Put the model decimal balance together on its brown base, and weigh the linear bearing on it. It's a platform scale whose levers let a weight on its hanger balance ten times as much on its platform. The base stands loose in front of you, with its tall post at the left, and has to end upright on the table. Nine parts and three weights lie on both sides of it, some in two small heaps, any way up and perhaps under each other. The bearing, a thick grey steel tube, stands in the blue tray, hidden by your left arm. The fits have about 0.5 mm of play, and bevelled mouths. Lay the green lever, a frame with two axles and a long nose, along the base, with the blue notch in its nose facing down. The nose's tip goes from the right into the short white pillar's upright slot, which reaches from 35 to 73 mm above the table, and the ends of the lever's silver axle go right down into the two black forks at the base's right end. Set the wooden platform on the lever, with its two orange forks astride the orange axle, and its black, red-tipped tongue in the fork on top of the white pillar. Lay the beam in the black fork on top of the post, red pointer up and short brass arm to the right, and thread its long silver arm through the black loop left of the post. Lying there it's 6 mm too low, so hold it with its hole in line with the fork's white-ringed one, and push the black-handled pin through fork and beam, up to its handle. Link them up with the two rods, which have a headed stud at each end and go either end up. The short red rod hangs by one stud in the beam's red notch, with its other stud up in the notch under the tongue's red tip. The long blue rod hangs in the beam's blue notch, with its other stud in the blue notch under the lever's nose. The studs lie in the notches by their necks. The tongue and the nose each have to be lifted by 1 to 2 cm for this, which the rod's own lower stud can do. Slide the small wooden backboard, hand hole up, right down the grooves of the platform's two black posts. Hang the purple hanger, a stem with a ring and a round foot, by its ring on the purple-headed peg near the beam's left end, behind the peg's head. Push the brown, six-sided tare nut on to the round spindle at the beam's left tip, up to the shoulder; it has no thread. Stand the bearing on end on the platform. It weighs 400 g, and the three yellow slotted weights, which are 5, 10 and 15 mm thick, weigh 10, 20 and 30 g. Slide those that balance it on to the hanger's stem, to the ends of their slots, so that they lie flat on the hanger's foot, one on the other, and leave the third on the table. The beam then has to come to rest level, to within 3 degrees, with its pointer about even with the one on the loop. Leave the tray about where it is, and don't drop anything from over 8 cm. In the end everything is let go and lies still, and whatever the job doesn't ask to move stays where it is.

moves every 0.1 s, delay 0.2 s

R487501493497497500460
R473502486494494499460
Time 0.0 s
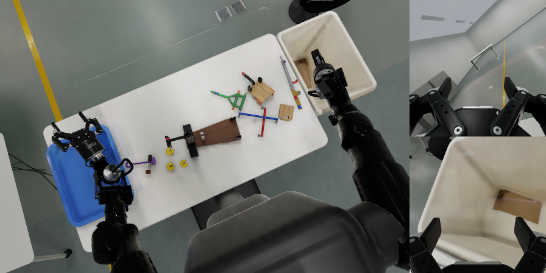C584 R628713358529564571441454566089e600630266 L377674288439488579443438446089e441648198

R463501480492491499460e532459516
R455499476491489498473
R449499471489488499485
R447499470489488499495
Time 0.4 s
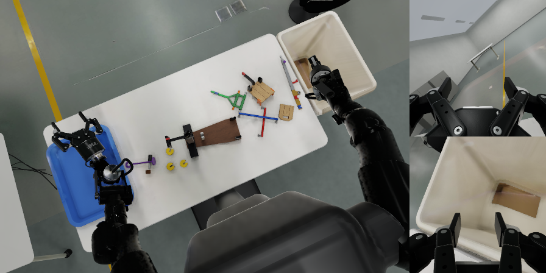C584 R620715354525569568437458565033e604624269 L377674288439488579443438446089e441648198

R446499469488488499500
R445500468488487498500
R445500468488487498500
R444500468488487498500
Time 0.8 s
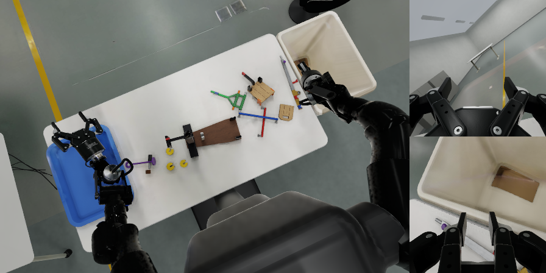C584 R607716346519575564430464562031e607617272 L377674288439488579443438446089e441648198

R444500468488487498500
R444500469488487498500
R444501469488487498500
R442501469488486499500
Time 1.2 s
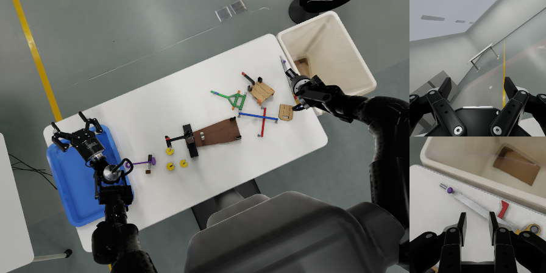C584 R595717339514580558424471558031e605613274 L377674288439488579443438446089e441648198

R441502469488486499500
R441502469488486499500
R440502468488486499500
R441502469488486499500
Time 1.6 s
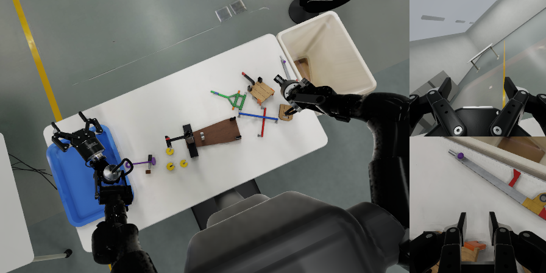C584 R583718331509586551418477553031e601611276 L377674288439488579443438446089e441648198

R441502468488486498500
R441502468488486498500
R444502470488487498500e463491507
R454501476491489499500e466491506
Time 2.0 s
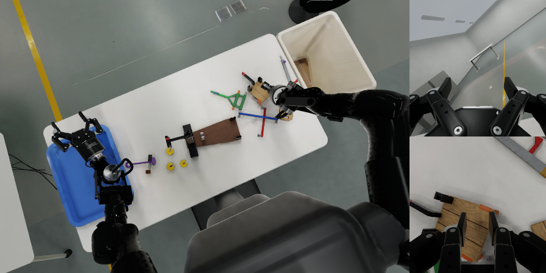C584 R570719324505590543413483546031e596609277 L377674288439488579443438446089e441648198

R459500479492490499500
R465500482493492499500
R468500485494493499500
R472500487494494499500
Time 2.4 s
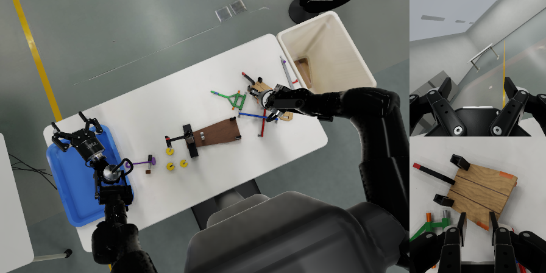C584 R560719318503593537409487540031e589608278 L377674288439488579443438446089e441648198

R476499489495494499500
R480499492496495500500e478492501
R483499493497496500500e479491501
R486498495498497500500
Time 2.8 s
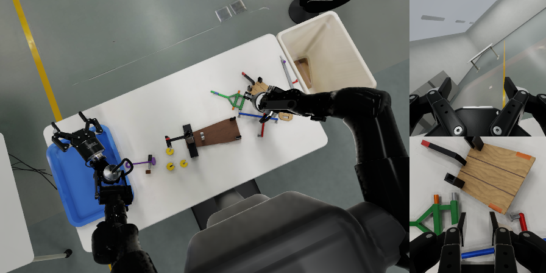C584 R555720315502594533407489536031e584607278 L377674288439488579443438446089e441648198

R487498497498497500500
R489498498
R489498498
R491498499
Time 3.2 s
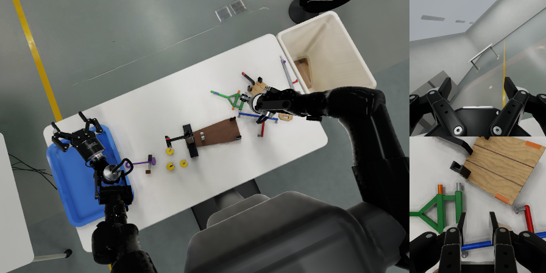C584 R553720313502595531407490535031e581606278 L377674288439488579443438446089e441648198

R493498500e489495500
R495498501e490495500
R496498502
R497498503
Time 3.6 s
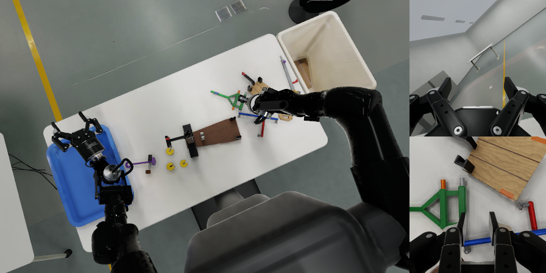C584 R551720312501595530406491534031e579606278 L377674288439488579443438446089e441648198

R498497503
R498498503
R499498502
R499499502
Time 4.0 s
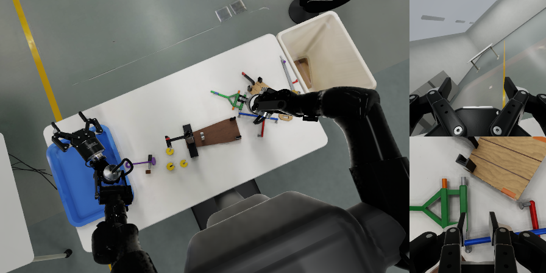C584 R551720312501595530406490534031e578605278 L377674288439488579443438446089e441648198

hold
hold
hold
hold
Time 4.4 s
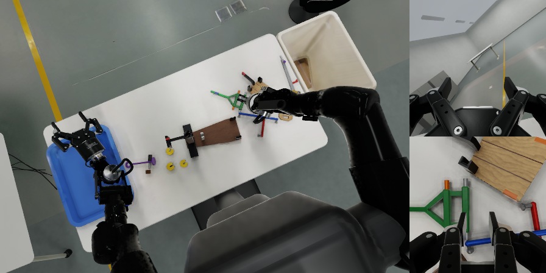C584 R550719313501595531406490534031e577605278 L377674288439488579443438446089e441648198

hold
hold
R502501498
R502501498
R494509502
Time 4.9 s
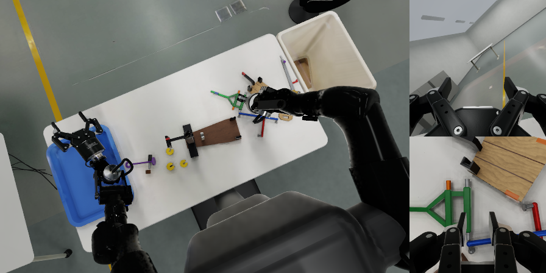C584 R550719313501595531406490533031e577605278 L377674288439488579443438446089e441648198

R487515505
R483517508
R483521507
R487522506
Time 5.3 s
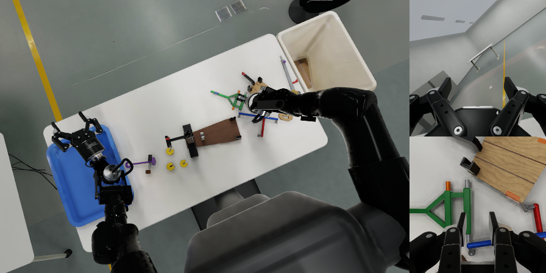C584 R548722314501595531406490534031e576608277 L377674288439488579443438446089e441648198

R490522504
R493518503
R495516502
R496514501
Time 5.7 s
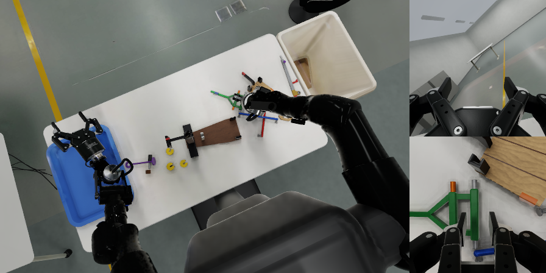C584 R546726316501595531406490534031e573613275 L377674288439488579443438446089e441648198

R496512501
R497511501
R497510501
R498509500
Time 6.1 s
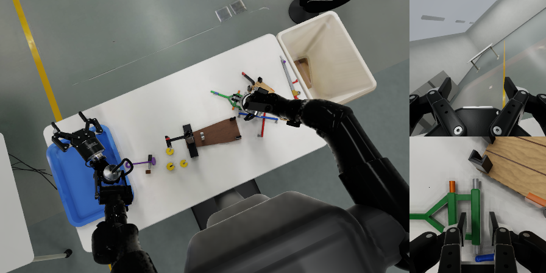C584 R546729316501595531407490534031e572617273 L377674288439488579443438446089e441648198

R498508500
R498507500
R497506500
R497505500
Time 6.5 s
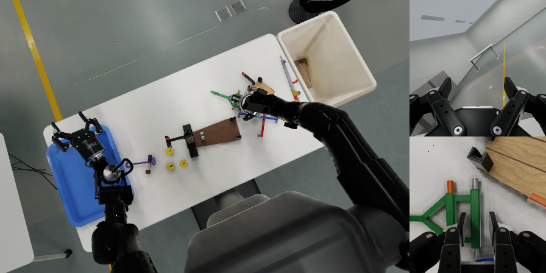C584 R546731316502595531407490534031e571619272 L377674288439488579443438446089e441648198

R497503500
R497502500
R498502500
R498502499
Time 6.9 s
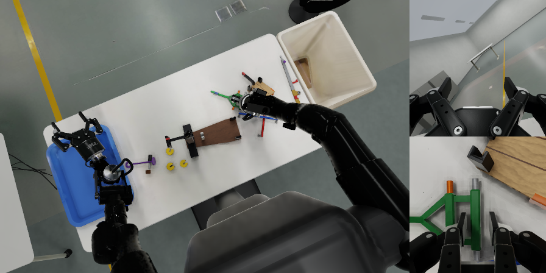C584 R546731316502595531407490534031e571620271 L377674288439488579443438446089e441648198

R498502499
R498502498
R498502498
R498502497
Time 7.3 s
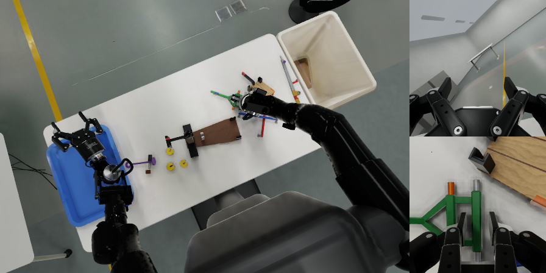C584 R546731317501595531407490534031e570620271 L377674288439488579443438446089e441648198

R498502497
R498502497
R498502497
R498502497
R498502497
R498502497
R498502497
R498502497
R498502497
R498500497
R499498498
R499498498
R499498498
R498499498
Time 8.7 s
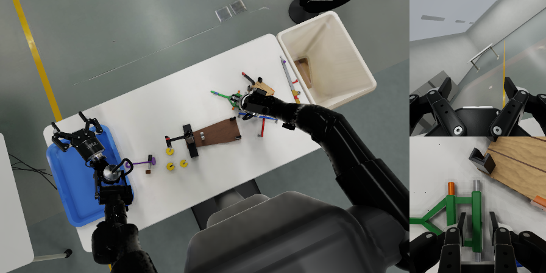C584 R546731317501595531406490534031e570620271 L377674288439488579443438446089e441648198

R498499499
R498499500
R498499501
R499499502
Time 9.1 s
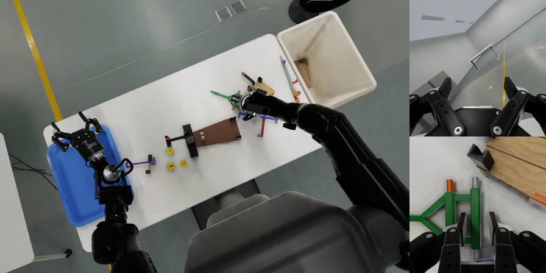C584 R546731316501595530406491534031e571619272 L377674288439488579443438446089e441648198

R499499502
R499499502
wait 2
R500500501500500500469
R500500500500500500469
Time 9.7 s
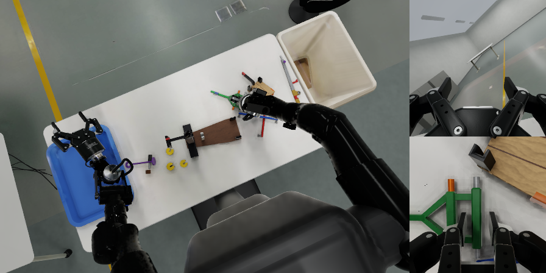C584 R545731316501595531406490534025e571619272 L377674288439488579443438446089e441648198

R500500500499500500482
R500501499499500500488
R500501499499500500488
R500501498499500500488
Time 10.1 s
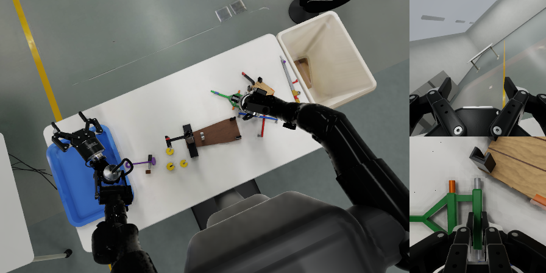C584 R545731317501595531406490534012e570619272 L377674288439488579443438446089e441648198

R500495498
R500489498
R501479498
R501468502
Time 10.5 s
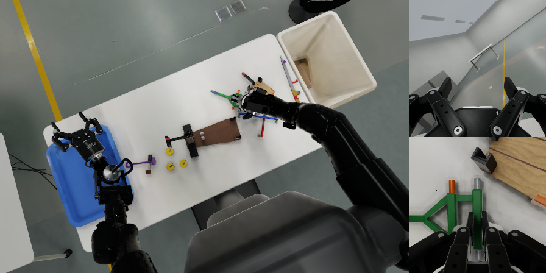C584 R545731316501596530406490533012e571618272 L377674288439488579443438446089e441648198

R501461502
R501456502
R501464502
R501473501
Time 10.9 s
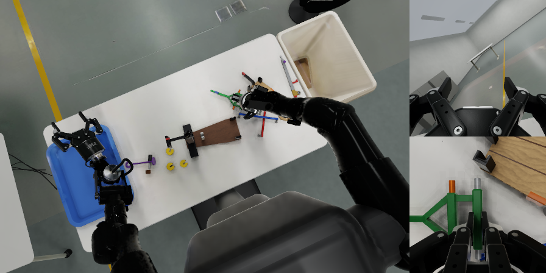C584 R545723316501596529406491533012e573612275 L377674288439488579443438446089e441648198

R501482501
R501488501
R501492502
R501494502
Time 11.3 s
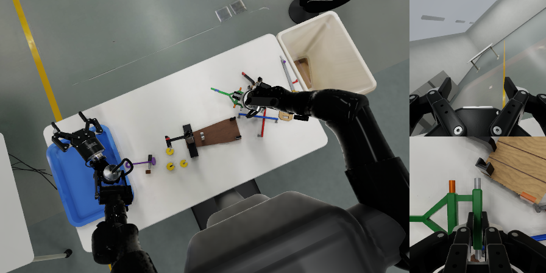C584 R545719316501596529406491533012e574607277 L377674288439488579443438446089e441648198

R501496502
R501498502
hold
hold
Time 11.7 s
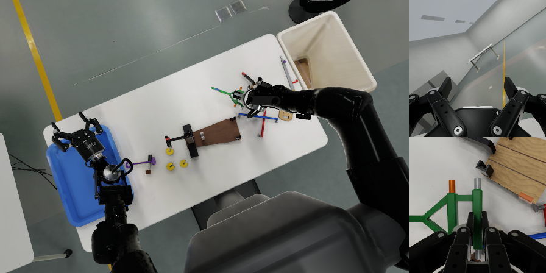C584 R545717316501595530406490534012e574605278 L377674288439488579443438446089e441648198

hold
hold
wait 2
R499502498
R499503497
